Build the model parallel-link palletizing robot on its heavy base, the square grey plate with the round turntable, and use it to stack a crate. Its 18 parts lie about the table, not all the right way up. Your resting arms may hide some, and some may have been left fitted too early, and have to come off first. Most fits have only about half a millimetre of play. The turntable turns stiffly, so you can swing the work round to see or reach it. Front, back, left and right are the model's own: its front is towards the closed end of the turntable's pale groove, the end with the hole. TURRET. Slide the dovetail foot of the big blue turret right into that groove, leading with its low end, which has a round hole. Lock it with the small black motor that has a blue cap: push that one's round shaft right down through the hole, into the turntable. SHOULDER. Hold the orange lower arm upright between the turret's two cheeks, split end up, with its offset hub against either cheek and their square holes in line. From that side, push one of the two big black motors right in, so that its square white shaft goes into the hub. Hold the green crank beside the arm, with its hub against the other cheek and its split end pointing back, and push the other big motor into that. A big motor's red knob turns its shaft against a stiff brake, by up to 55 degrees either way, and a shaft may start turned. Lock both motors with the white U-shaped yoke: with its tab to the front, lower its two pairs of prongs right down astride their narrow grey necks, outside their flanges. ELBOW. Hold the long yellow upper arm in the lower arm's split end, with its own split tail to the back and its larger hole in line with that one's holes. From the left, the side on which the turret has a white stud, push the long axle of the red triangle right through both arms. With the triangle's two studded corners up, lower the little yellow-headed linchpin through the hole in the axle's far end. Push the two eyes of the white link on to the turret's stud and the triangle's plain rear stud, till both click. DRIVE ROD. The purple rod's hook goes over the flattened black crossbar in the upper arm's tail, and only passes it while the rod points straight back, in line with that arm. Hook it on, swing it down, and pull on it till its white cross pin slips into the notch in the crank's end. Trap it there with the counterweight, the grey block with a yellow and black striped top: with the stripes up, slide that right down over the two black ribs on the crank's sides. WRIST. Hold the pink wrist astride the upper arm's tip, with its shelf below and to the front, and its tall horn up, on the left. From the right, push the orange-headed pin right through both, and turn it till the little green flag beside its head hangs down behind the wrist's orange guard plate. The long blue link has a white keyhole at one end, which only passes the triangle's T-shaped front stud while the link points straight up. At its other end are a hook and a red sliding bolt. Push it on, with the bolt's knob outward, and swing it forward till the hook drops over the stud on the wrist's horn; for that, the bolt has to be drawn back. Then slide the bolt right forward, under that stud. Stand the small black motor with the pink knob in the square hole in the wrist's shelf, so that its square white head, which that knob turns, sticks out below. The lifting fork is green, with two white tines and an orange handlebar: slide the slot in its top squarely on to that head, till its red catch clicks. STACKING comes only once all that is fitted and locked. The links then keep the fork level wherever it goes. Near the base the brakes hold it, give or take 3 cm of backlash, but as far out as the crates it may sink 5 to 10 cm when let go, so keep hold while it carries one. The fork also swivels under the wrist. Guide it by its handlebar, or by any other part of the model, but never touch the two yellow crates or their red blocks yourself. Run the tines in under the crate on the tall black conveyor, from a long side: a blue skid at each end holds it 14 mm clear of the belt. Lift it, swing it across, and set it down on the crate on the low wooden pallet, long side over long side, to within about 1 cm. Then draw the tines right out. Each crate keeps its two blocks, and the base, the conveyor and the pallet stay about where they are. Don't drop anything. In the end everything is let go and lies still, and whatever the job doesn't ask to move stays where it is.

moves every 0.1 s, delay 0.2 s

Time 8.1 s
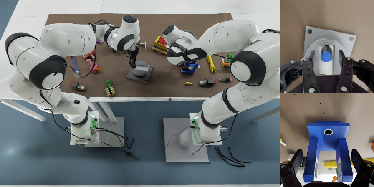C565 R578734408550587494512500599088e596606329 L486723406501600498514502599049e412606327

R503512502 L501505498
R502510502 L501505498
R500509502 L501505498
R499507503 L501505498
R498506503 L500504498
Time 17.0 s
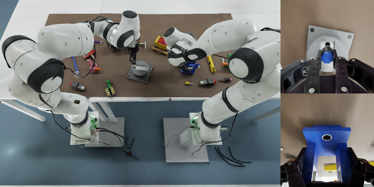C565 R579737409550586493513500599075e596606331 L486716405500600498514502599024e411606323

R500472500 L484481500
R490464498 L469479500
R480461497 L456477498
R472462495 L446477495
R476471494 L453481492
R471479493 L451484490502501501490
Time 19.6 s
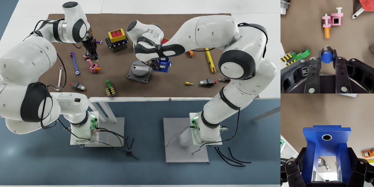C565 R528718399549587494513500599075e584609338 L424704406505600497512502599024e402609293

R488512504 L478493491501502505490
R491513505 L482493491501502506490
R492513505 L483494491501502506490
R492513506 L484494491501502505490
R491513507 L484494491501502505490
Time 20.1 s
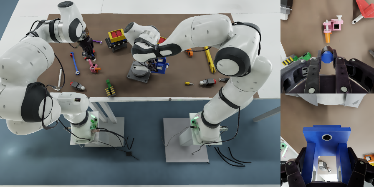C565 R524721398549587492514501599075e582611342 L420704406505600497512502599024e402610292

R491512508 L487494492501501504490
R492510508 L491495494501501503490
R493508509 L496497497
R494507509503499499490 L499500499
R495506509503499499490 L501502501
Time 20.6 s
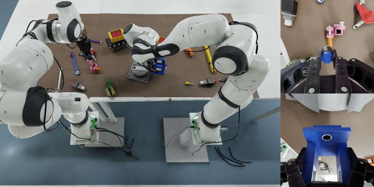C565 R523723397549587491515502599075e581612344 L416702404502600498513502599024e402611289

R495506509503499499490 L501502502
R496505508 L501502503
R497504506 L501501503
R499502504 L501501503
R501501503 L501501503
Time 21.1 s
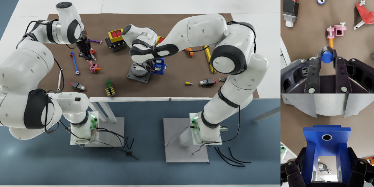C565 R522725399549587493514500599075e580613345 L416702403500600498514502599024e403612288

R502499501 L501501503
R502498500 L501501503
R501498499 L501501503
R501498499 L501501503
R501498499 L501501503
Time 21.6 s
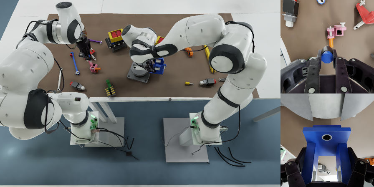C565 R522725400550586493514500599075e579613346 L416702403500600498514502599024e403612288

R501498499 L501500503
R501498499 L501500503
R502498499 L501499503
R502498499 L501499502
R502498499
R502498499
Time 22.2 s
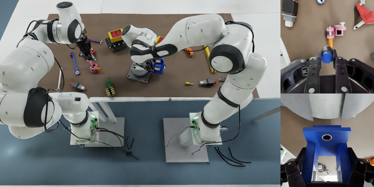C565 R522725400550586493514500599075e579613346 L416702404501600497514502599024e403611289

R502498499
R502499499
R502499499
hold
R502500499
R502501499
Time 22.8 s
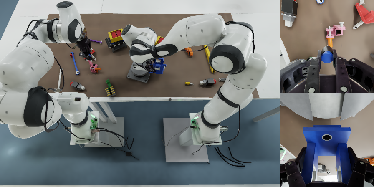C565 R522725400550587493514499599075e579613346 L416702404501600498514502599024e403611289

R502501499
R499501499
R495501500
R495501500499500499490
R493501501
R492501501
R491501502
R490501502
R489501503
R489502503
R490502503
R490503503
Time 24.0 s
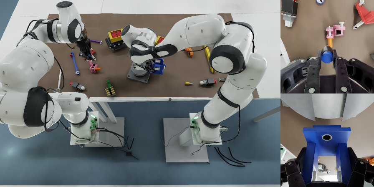C565 R521725399550587494514499599075e579613346 L416702404501600498514502599024e403611289

R491504503
R491504503
R491504503
R492505503
R493505503
R496504503
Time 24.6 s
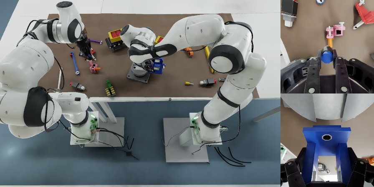C565 R520724399550586493513500599075e578614346 L416702404501600498514502599024e403611289

R499502501
R500499500
hold
hold
hold
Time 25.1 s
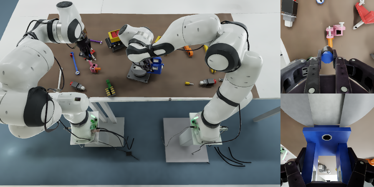C565 R518725400551586492514500599075e576616349 L416702404501600498514502599024e403611289

R500499499
R499499500
R498499500
R497499500500500500490
R495499500
R494499501
R493499502
R492500502
R490500502499500499490
R488499501
R489499501
R489499501
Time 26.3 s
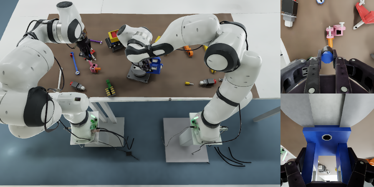C565 R516725400551586493514500599075e576616349 L416702404501600497514502599024e403611289

R489499501
R490499501
R490500501
R489500501
R491500501
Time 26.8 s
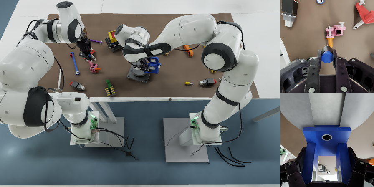C565 R513725401551586493514500599075e574618351 L416702404501600497514502599024e403611289

R490499501
R489499501
R490499501
R489500501
R489500501
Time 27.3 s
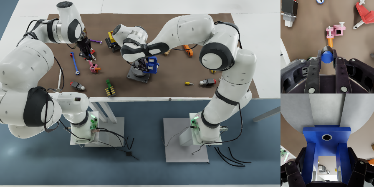C565 R511725401551586493514500599075e572619352 L416702404501600497514502599024e403611289

R490499501
R490499501
R489499501
R490500501
R489499501
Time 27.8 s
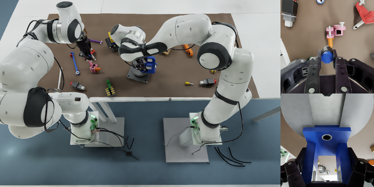C565 R508725402551586493514500599075e570621354 L416702404501600498514502599024e403611289

R488499501
R489499501
R486500502
R483500502
R500500500500500500490
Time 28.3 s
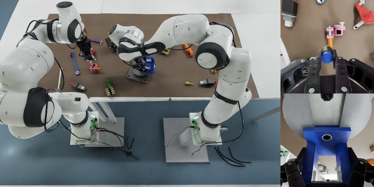C565 R507725402552585492514500599075e569622355 L416702404501600498514502599024e403611289

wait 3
R497500500
R494500501
R494500501
R491500501
R488500502
R487500502
R485500502
R482500502
R481500503
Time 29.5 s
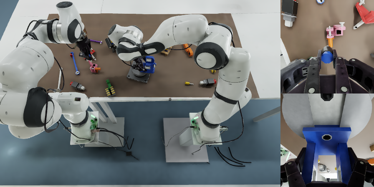C565 R507725402554584492514500599075e568623355 L416702404501600498514502599024e403611289

R478500503
R500500500500500500490
R500500500
R504500500
R504500500
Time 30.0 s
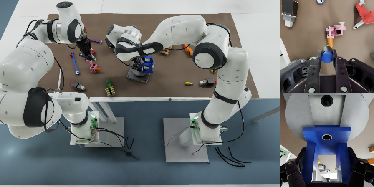C565 R504725402553584493514500599075e567624356 L416702404501600498514502599024e403611289

R502500500
R500499500498501499490
R497499501
R494500501
R493500501
R490500501
R487500502
R486500502
R483500502
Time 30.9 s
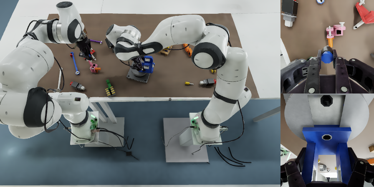C565 R505725402554584492515500599075e567625357 L416702404501600498514502599024e403611289

R480500502
R500500500500500500490
R500500500
hold
hold
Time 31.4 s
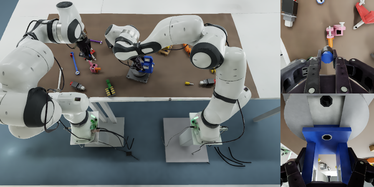C565 R504725402556583491515500599075e565626358 L416702404501600498514502599024e403611289

hold
R500501501500500501490
R499501500499501500490
R498501499499502499490
R498501498499501498490
R497500498
R497499498499499498490
R496498499499498498490
R496497500499497498490
R496497501499497499490
R496497502499497500490
R496498503499497502490
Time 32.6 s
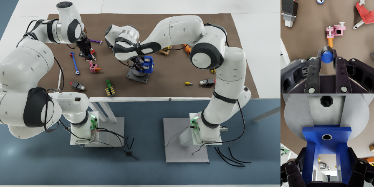C565 R504725402556582492515500599075e565626357 L416702404501600498514502599024e403611289

R496499503499498503490
R496500504499499503490
R497500503500500503490
R496501503500501503490
R496502502499503503490
R495503502499504502490
R495502501499504501490
R494502500499504500490
R494502500499503500490
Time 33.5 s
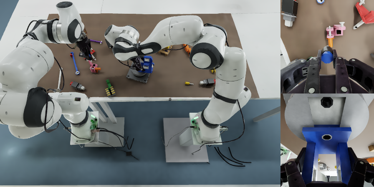C565 R504725402556583492514500599075e565626357 L416702404501600498514502599024e403611289

R493501500499502499490
R493501501499501500490
R493500501499500500490
R491500502
R488500502
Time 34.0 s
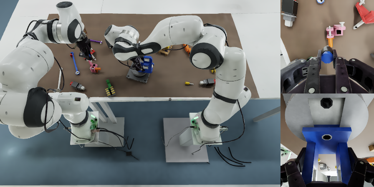C565 R503725402556583492515500599075e565626357 L416702404501600498514502599024e403611289

R488500502
R486500503
R486500503
R487500502
R487500503
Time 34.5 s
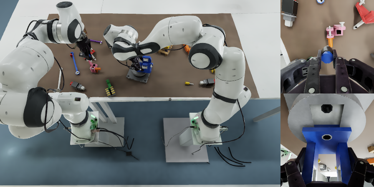C565 R501725402555583492515500599075e564627358 L416702404501600498514502599024e403611289

R486500503
R488500502
R487500502
R487500502
R488500502
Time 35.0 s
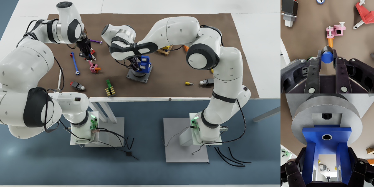C565 R498725403555583492514500599075e562629359 L416702404501600498514502599024e403611289

R487500503
R487500503
R488500502
R487500503
R487500503
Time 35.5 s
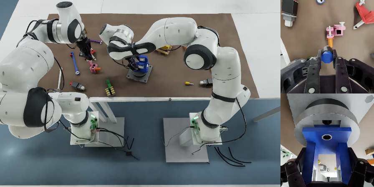C565 R496725403555583492514500599075e560631360 L416702404501600498514502599024e403611289

R488500503
R487500503
R487500503
R488500502
R491500502
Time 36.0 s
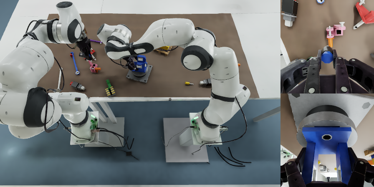C565 R493725404555583492514500599075e558633360 L416702404501600498514502599024e403611289

R494500502
R494500502
R494500502
R494500502
R494500502
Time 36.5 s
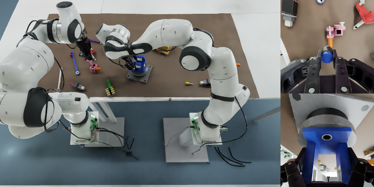C565 R492725404556583492515500599075e556635361 L416702404501600498514502599024e403611289

R494500502
R494500501
R494500501
R494500501
R494500501
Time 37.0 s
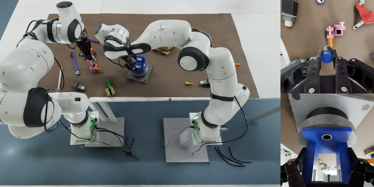C565 R492725404557582491515501599075e555637361 L416702404501600498514502599024e403611289

R497500501500502501490
R500500500500505501490
R500500500500509501490
R500500500500512501490
R500500501499514501490
R500500501499515501490
R500500501499516501490
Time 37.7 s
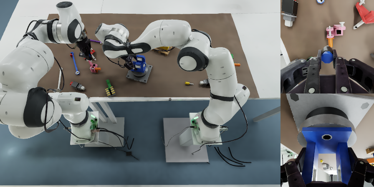C565 R492725404557581489520500598075e555637362 L416702404501600498514502599024e403611289

R500500501499516501490
R500500501499517501490
R499500501499517502490
R499500501499517502490
R499500501499517502490
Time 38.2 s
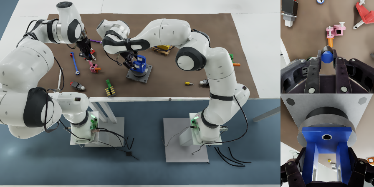C565 R492725404555581480535499594075e555639363 L416702404501600498514502599024e403611289

R499500501499517502490
R499500501499517502490
R499500501499517502490
R499500501499517502490
R499500501499517502490
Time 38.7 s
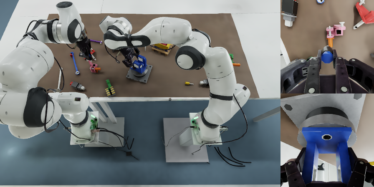C565 R492725404551581472549499587075e555640365 L416702404501600498514502599024e403611289

R499500501499517502490
R499500501499517502490
R499500501499517502490
R499500501499517502490
R499500501499517502490
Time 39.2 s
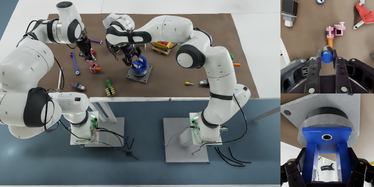C565 R492725405546581464562499578075e557641367 L416702404501600498514502599024e403611289

R499500501499517502490
R499500501500517502490
R499500501500517502490
R499500501500518502490
R499500501500518503490
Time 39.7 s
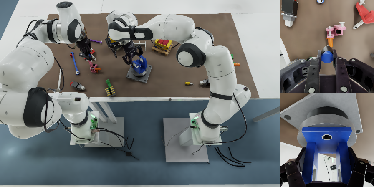C565 R492725405540581457573499568075e558641369 L416702404501600498514502599024e403611289

R499500501501518503490
R499500501501518503490
R500501501501518503490
R500501500501518503490
R500501500502518503490
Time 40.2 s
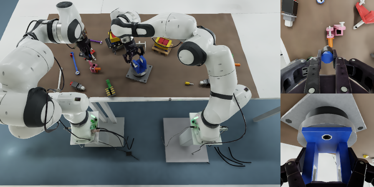C565 R492725405534580451583499556075e560640370 L416702404501600498514502599024e403611289

R501501500502518503490
R501501500502519503490
R501501500502519503490
R501501500502519503490
R501501500502519503490
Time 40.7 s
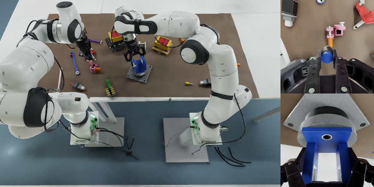C565 R492725405526580446591499542075e563638370 L416702404501600498514502599024e403611289

R501501500502519503490
R501501500502519503490
R501501500502519503490
R501501500502519503490
R501501500502520503490
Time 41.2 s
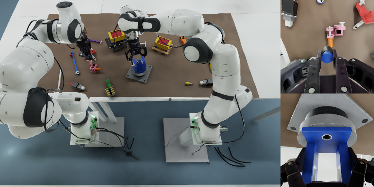C565 R492725405518580443596499528075e566635370 L416702404501600498514502599024e403611289

R501501500502520503490
R501501500502519503490
R500501500502516503490
R500501500502512503490
R500501500501509503490
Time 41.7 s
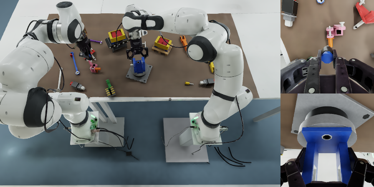C565 R493725405509581442599499513075e569632369 L416702404501600498514502599024e403611289

R500500500501508503490
R500500500501508503490
R500500500501508503490
R500500500501507502490
R500500499501505502490
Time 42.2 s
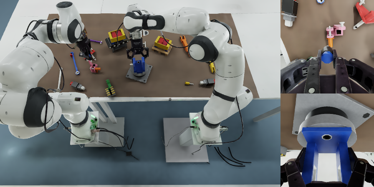C565 R493725406506581442600499509075e570630368 L416702404501600498514502599024e403611289

R500500499500504502490
R500500498
R500500498
R501500497
R501500496
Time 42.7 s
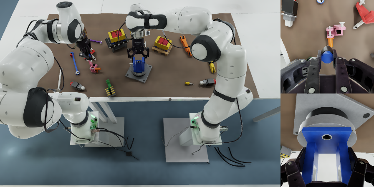C565 R493725406501582443600501503075e572628367 L416702404501600498514502599024e403611289

R501500496
R501500496499498500514
R501500496499498500513
R501500496499498500513
R501501497499498500508
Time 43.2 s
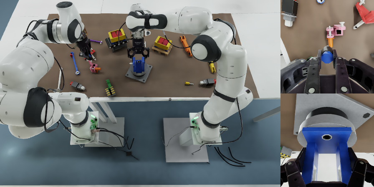C565 R492725406501582443600501502077e572628367 L416702404501600498514502599024e403611289

R503502498
R503501499
R503501500
R503500500
R503500501
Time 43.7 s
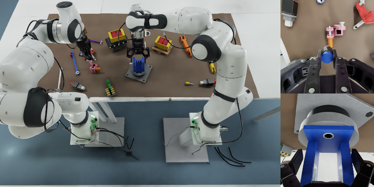C565 R492725405500581442600502503088e572628367 L416702404501600498514502599024e403611289

R502501501
R502501502
R501496510501496498500
R500492518500492497500
R497487527500492497500
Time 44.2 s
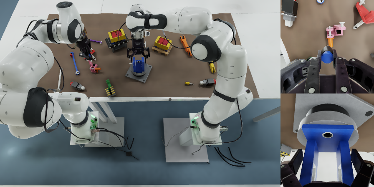C565 R493725405501581441600501504088e572628367 L416702404501600498514502599024e403611289

R492487535500495498500
R495488540 L513501502500499500490
R501489542501499500500 L526502504500498500490
R516490533503499500500 L540503506500496500490
R528490523505500500500 L548504508501495500490
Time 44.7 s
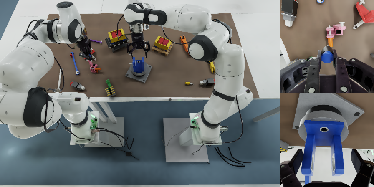C565 R494718412507581442599499510088e571631369 L417702404501600498514502599024e403611289

R539488513507500500500 L550504510501494500490
R533490506506500500500 L536504509501495500490
R537489500507500500500 L535504509501495500490
R541489498508500500500 L537504510501495499490
R547490497509500500500 L543504510501494499490
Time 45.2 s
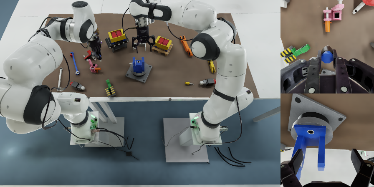C565 R503713419506583445599500510088e575629369 L433703406500600498510502599024e404609294

R538493498508500500500 L534503508501496499490
R541492497508500501500 L536503509501495499490
R542492497509500501500 L538503510501495499490
R547491498509500501500 L544504510501494499490
R538493498508500501500 L535504508501495499490
